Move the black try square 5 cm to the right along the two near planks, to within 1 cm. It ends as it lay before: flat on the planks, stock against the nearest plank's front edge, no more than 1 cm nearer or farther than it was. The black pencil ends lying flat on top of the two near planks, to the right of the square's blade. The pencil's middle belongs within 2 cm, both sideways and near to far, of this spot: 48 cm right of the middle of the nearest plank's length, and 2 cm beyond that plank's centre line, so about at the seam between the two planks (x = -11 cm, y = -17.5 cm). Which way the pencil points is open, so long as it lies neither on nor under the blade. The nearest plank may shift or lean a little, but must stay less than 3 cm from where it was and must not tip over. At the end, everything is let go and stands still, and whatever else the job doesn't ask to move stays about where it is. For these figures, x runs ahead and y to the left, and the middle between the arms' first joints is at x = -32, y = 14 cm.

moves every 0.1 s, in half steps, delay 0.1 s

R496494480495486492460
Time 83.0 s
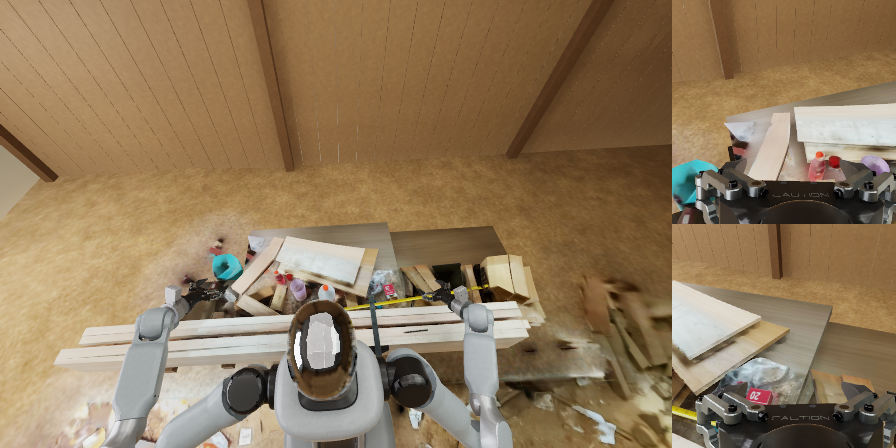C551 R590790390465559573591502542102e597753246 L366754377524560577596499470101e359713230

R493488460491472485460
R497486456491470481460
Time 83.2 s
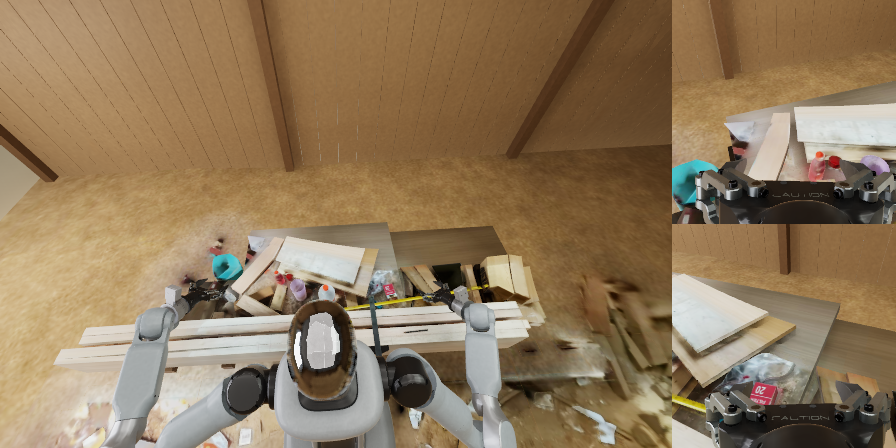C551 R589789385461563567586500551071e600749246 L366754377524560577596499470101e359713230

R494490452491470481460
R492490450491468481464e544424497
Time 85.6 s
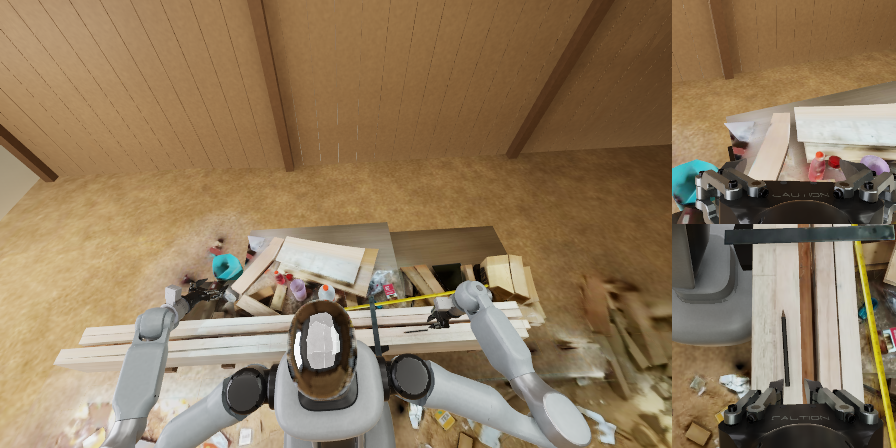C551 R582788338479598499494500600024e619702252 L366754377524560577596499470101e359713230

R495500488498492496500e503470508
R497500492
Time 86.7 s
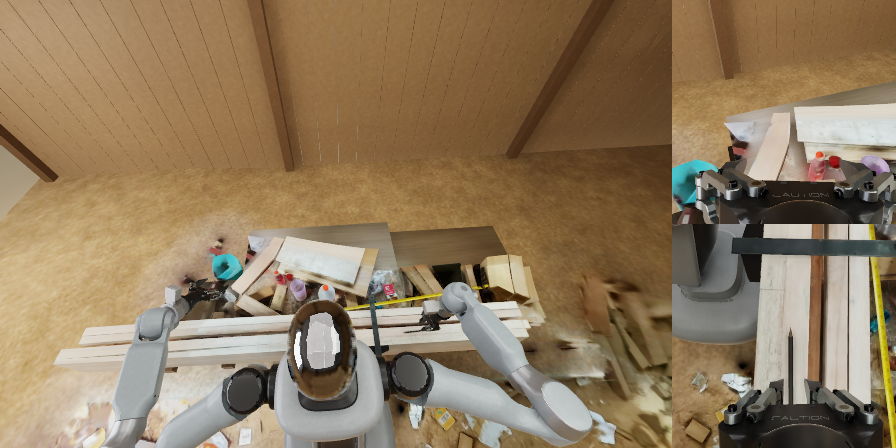C551 R574793337480598497489500599024e621699257 L366754377524560577596499470101e359713230

R492524495
R492520497
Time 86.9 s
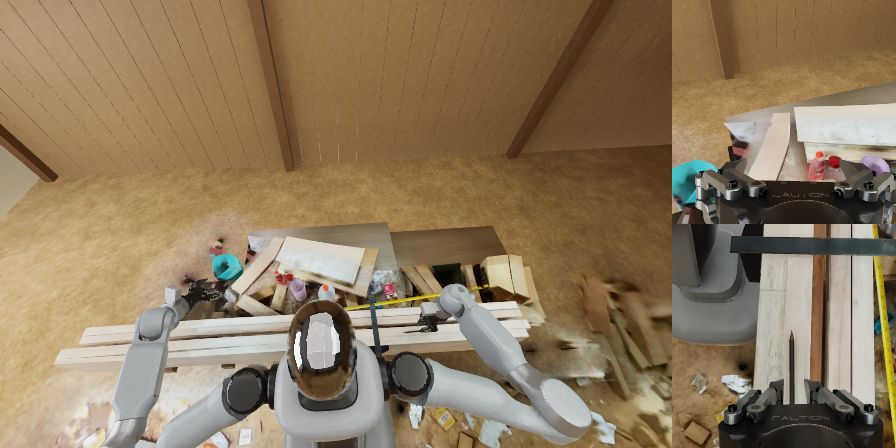C551 R573795336480598497489501599024e621698258 L366754377524560577596499470101e359713230

R494516496
R496514496
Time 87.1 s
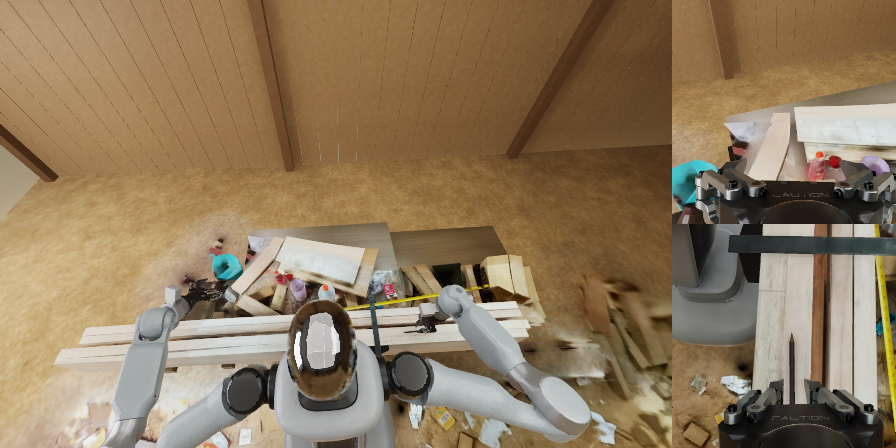C551 R572797336480598497489501599024e621698259 L366754377524560577596499470101e359713230

R496514496
R494514496
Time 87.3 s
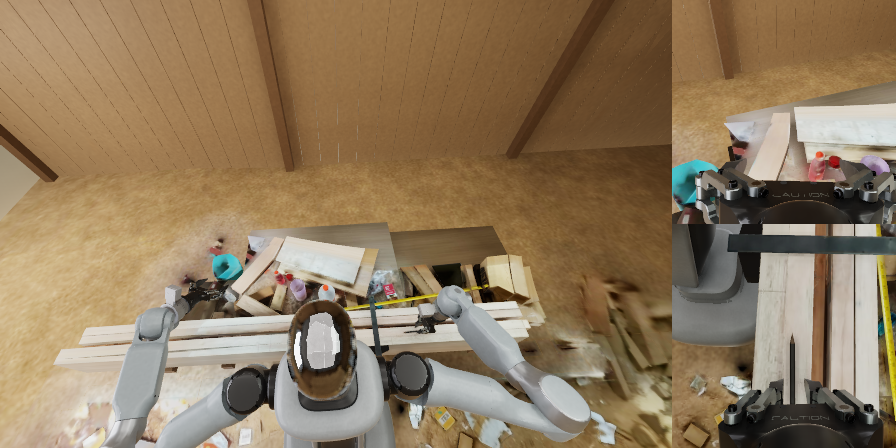C551 R571798336480598497489501599024e621698259 L366754377524560577596499470101e359713230

R496512498
R500506498
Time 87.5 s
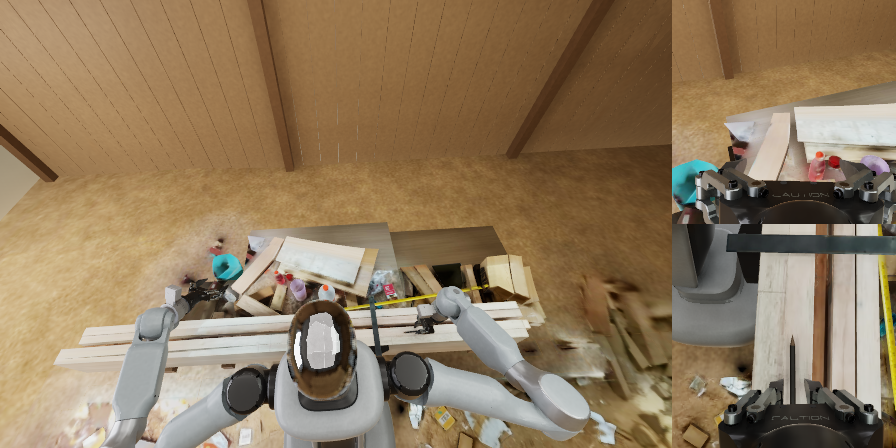C551 R571799336480598497489501599024e621698260 L366754377524560577596499470101e359713230

hold
hold
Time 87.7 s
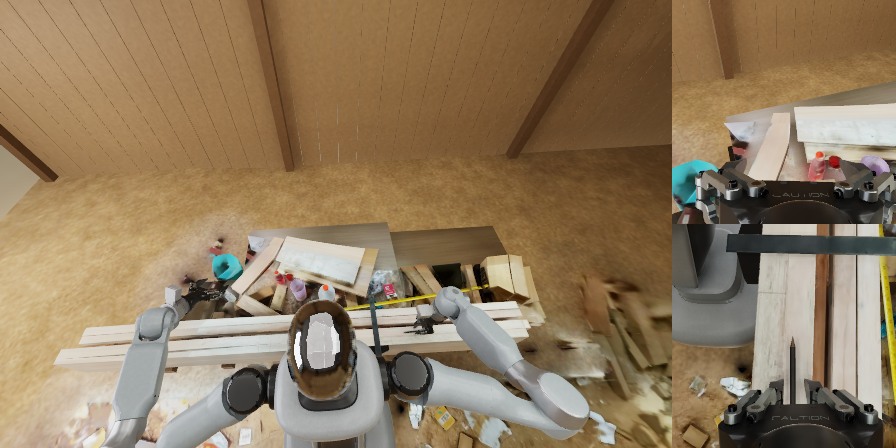C551 R571799336480598497489501599024e621698260 L366754377524560577596499470101e359713230

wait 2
R502502498500500500477
R502502498500500500477
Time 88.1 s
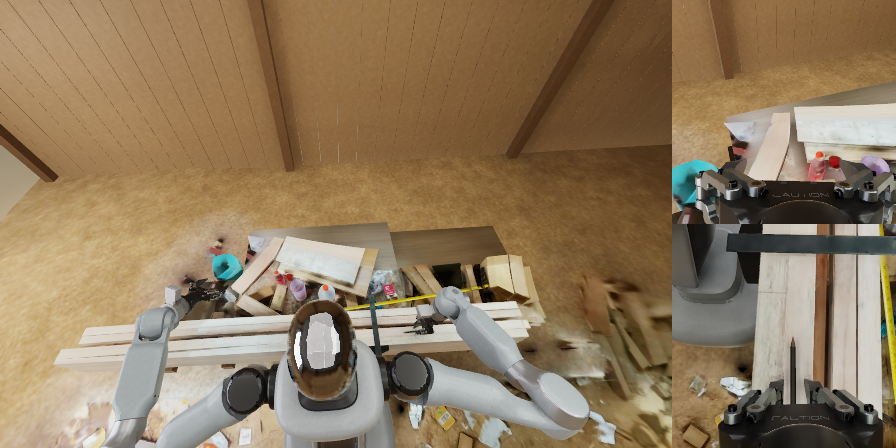C551 R571799336480598497489501599014e621698260 L366754377524560577596499470101e359713230

R500500500500500500487
hold
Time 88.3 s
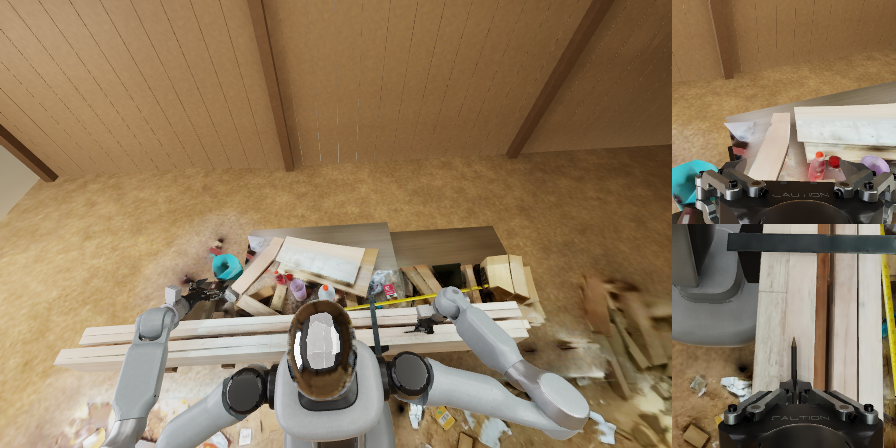C551 R571799336480598497489501599005e621698260 L366754377524560577596499470101e359713230

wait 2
R500490500500488500496
R498482500500476500496
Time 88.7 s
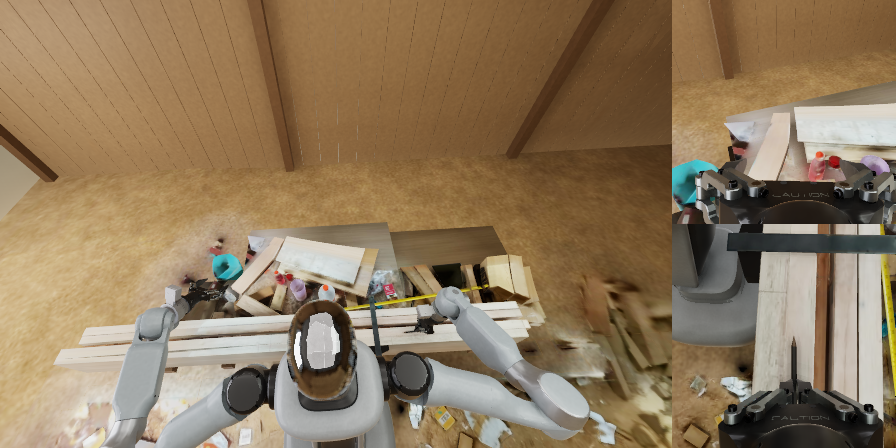C551 R571799335480598496486502599005e622698260 L366754377524560577596499470101e359713230

R486474501502470500496
R474472496502468500496
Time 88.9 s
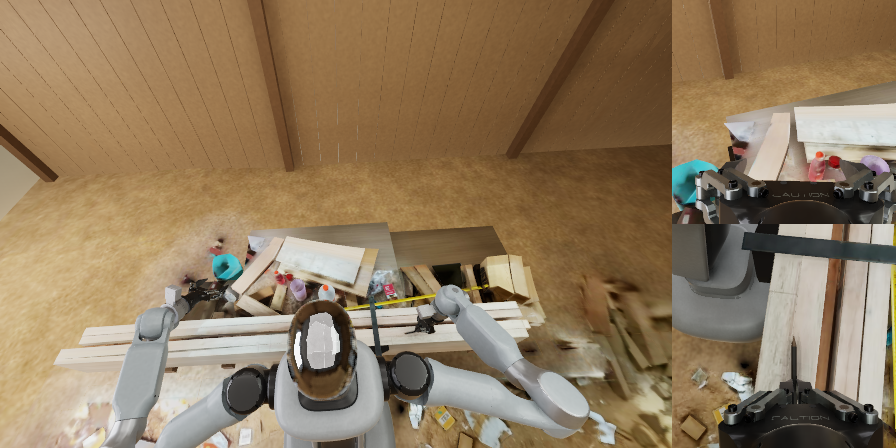C551 R570796335481598494475501597005e622698261 L366754377524560577596499470101e359713230

R463482491500466500496
R463494491500470500496
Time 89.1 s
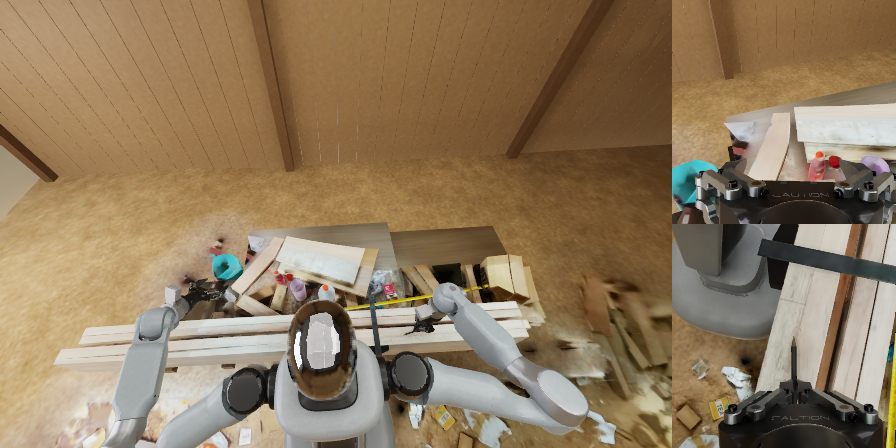C551 R567794334482598492464501593005e622698264 L366754377524560577596499470101e359713230

R473498494500480500496
R481506493500482500496
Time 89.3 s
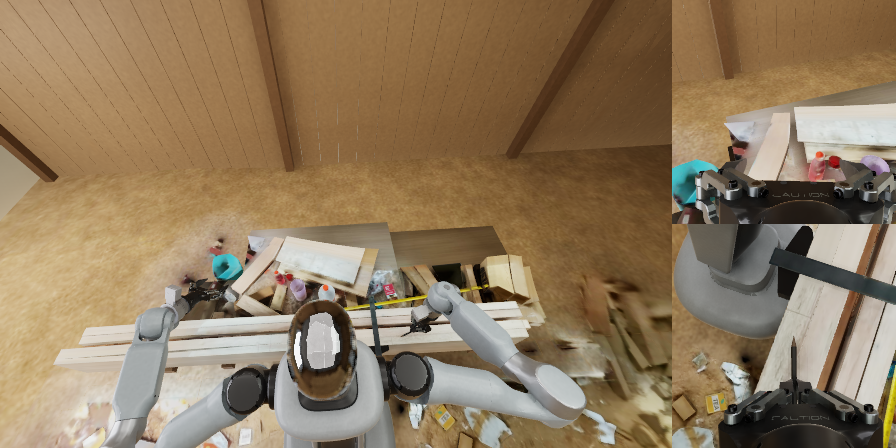C551 R564794333483598490457501590005e623699266 L366754377524560577596499470101e359713230

R483512493500482500496
R483512493500486502496
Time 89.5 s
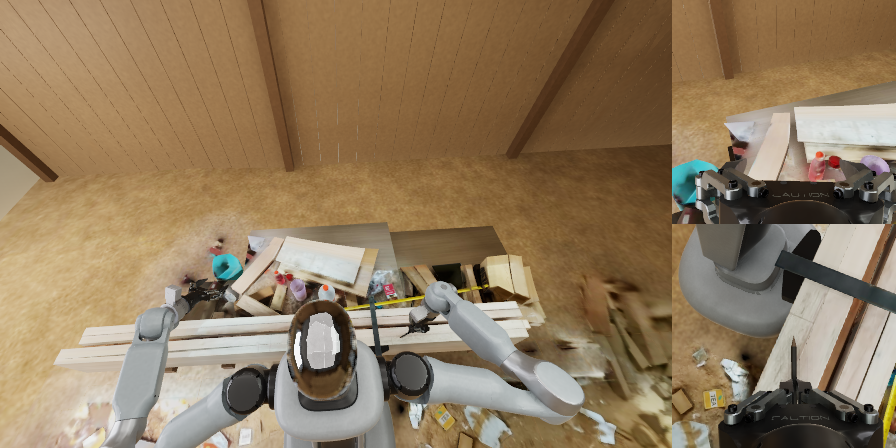C551 R563795333484598490451501587005e623699268 L366754377524560577596499470101e359713230

R486510495500488502496
R488510495500488500496
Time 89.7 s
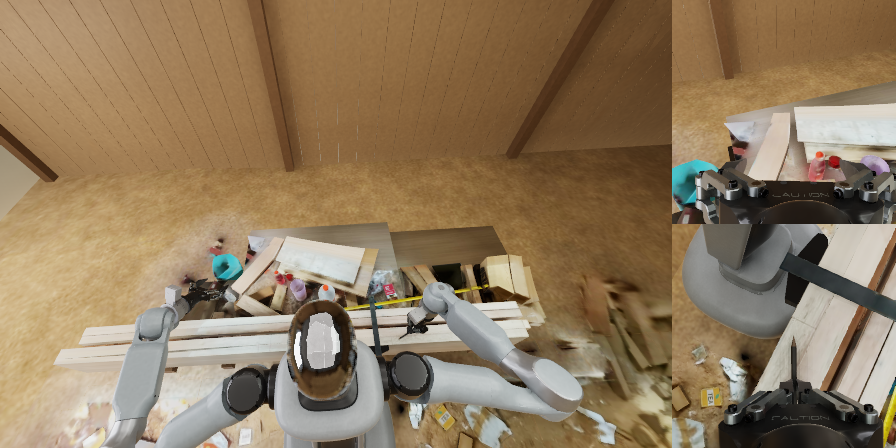C551 R562796332483598489448501585005e623699269 L366754377524560577596499470101e359713230

R492512495500492500496
R494514496
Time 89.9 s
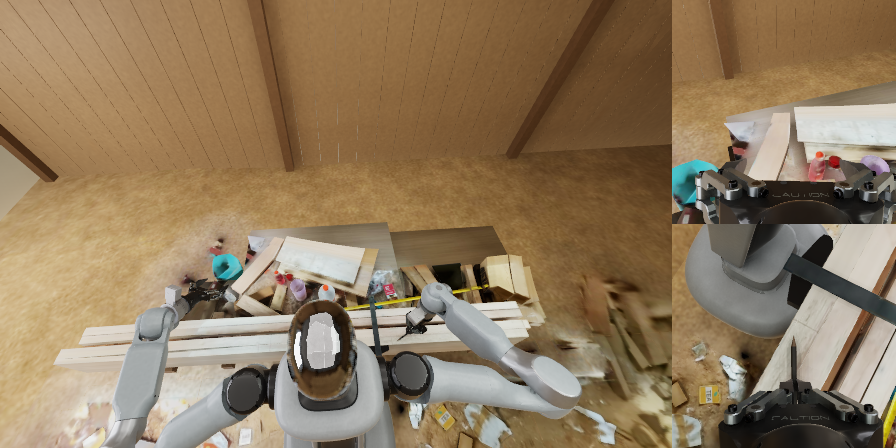C551 R561798332484598489445500584005e623698270 L366754377524560577596499470101e359713230

R498512498
R498506498
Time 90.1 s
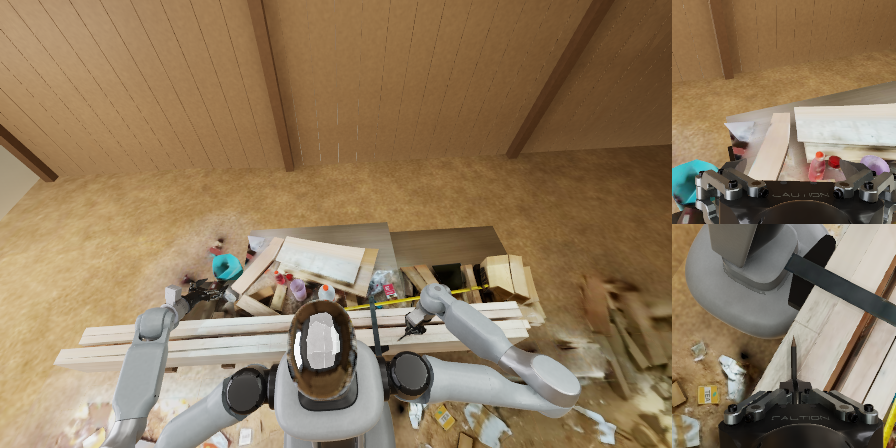C551 R561799332484598489445500584005e623698271 L366754377524560577596499470101e359713230

R500502500
hold
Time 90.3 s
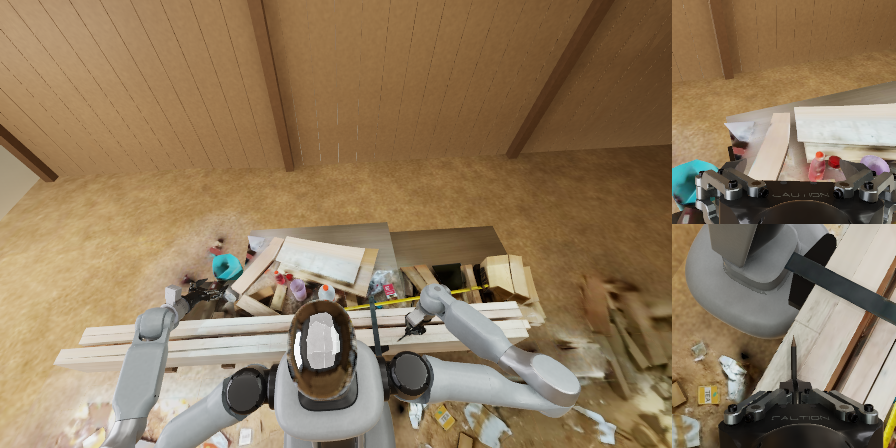C551 R561799332484598489445501584005e623698271 L366754377524560577596499470101e359713230

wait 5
R498498500500500500538
R500498500500500500538
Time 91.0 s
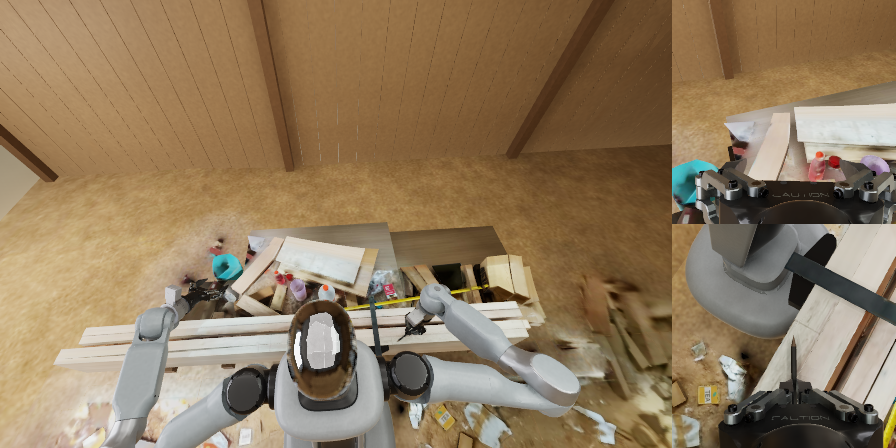C551 R561799332484598489445501583013e623698271 L366754377524560577596499470101e359713230

R498482500500488500529
R494468500502476498510
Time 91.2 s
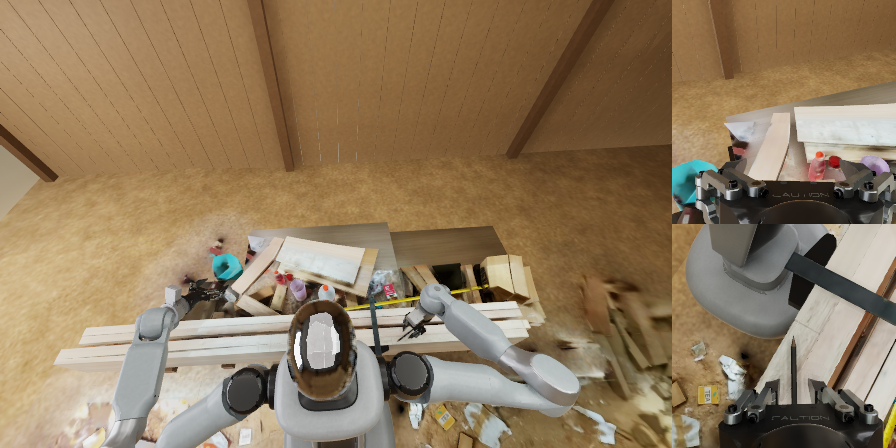C551 R561798331484598487442501582040e623699271 L366754377524560577596499470101e359713230

R477470512506468498500
R461480515506464500500
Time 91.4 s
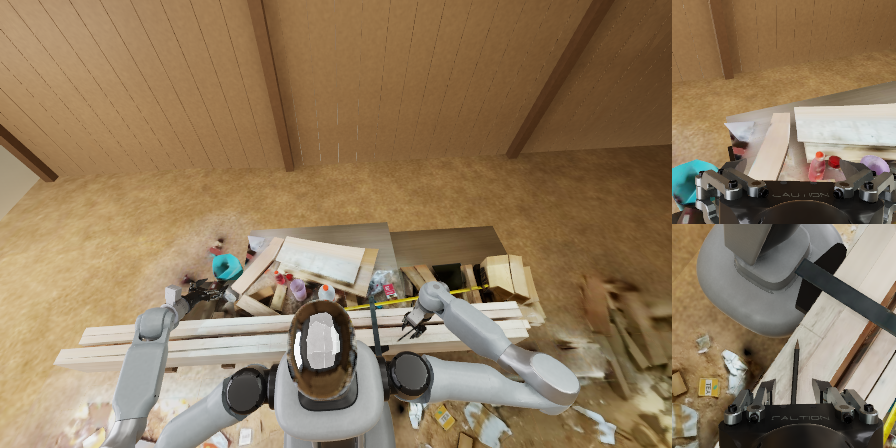C551 R559795332487598487433501575041e623699274 L366754377524560577596499470101e359713230

R455486515504464500500
R457490515504464498500
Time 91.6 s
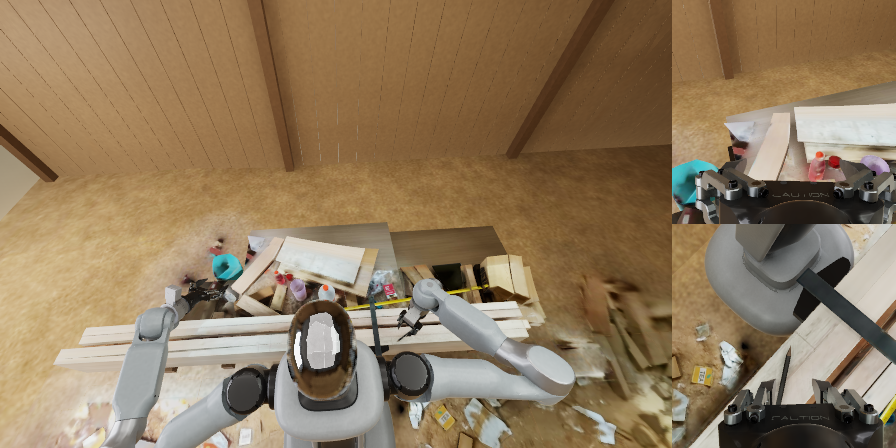C551 R555794333488598487424500565041e624699280 L366754377524560577596499470101e359713230

R457492515506464498500
R455494515506464498500
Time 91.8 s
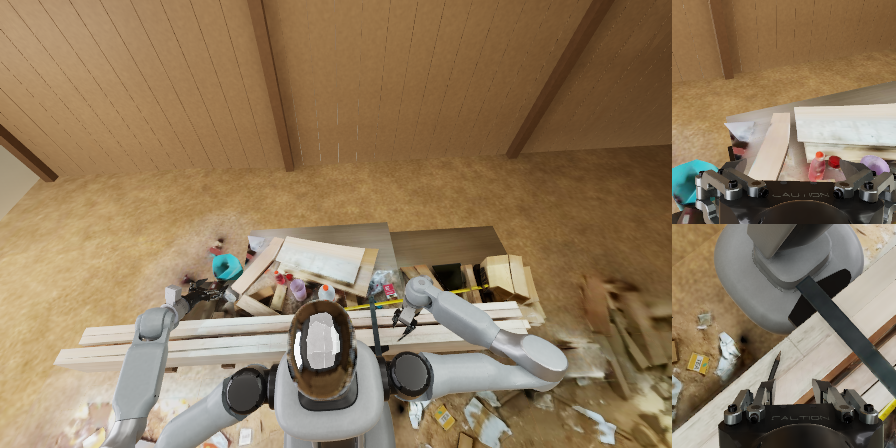C551 R551793335491599487416499555041e623700288 L366754377524560577596499470101e359713230

R455496515504464498500
R455498515504462498500
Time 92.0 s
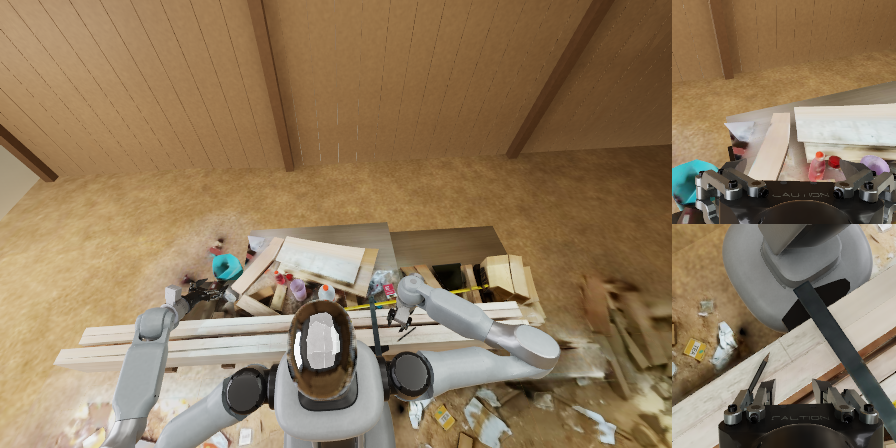C551 R546793336493599487410499543041e622700295 L366754377524560577596499470101e359713230

R457500515506464498500
R457500515506464498500
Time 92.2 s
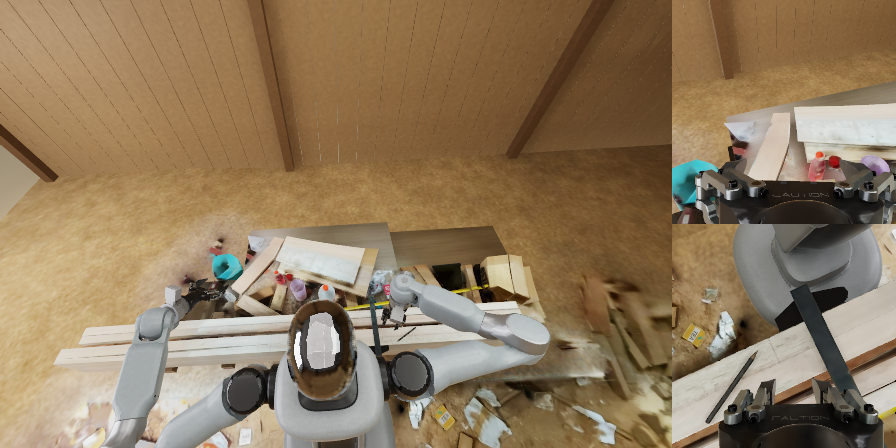C551 R542793338496599488405500530041e620700303 L366754377524560577596499470101e359713230

R475500508502478500500e485482545
R479502508502482500500e485476541
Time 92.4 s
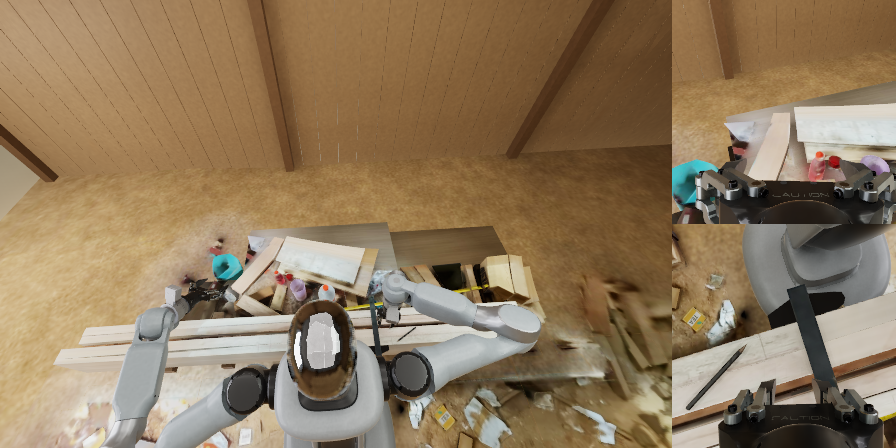C551 R538793338497599489402499521041e619699309 L366754377524560577596499470101e359713230

R479504510504478498500
R475502510504478498500
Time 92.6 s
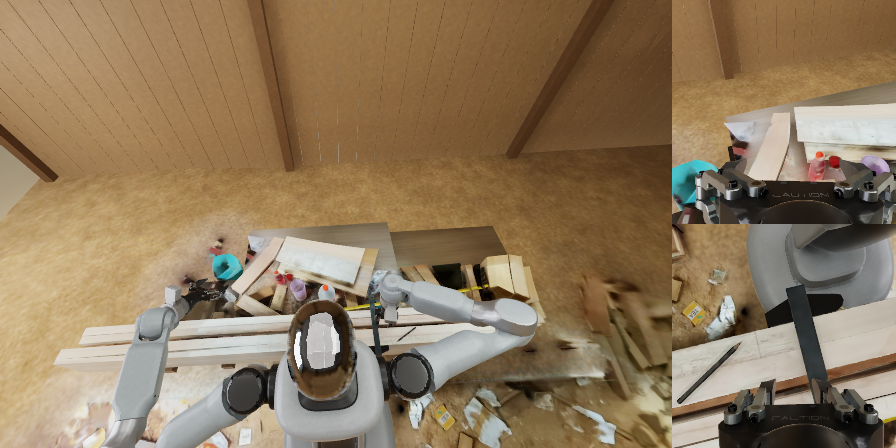C551 R536794340499600490401500513041e617697313 L366754377524560577596499470101e359713230

R484502505502488500500
R488504505500490500500
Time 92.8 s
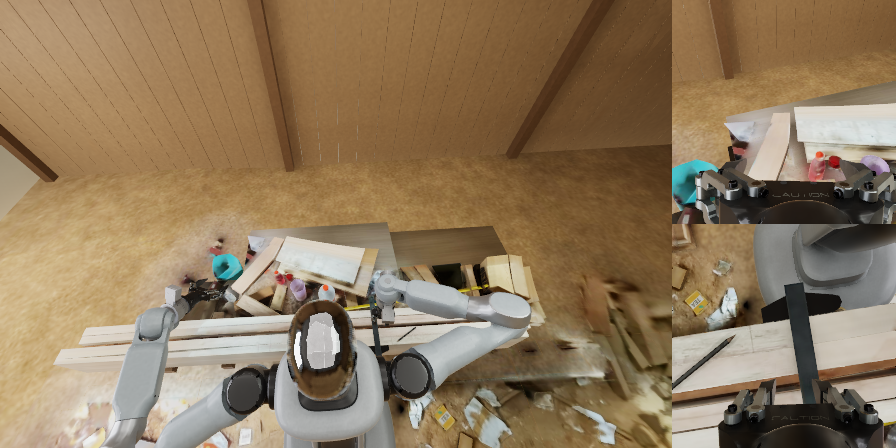C551 R534794340499600491400500508041e615697317 L366754377524560577596499470101e359713230

R488506505500490500500e484476529
R486506505502488500500e482470531
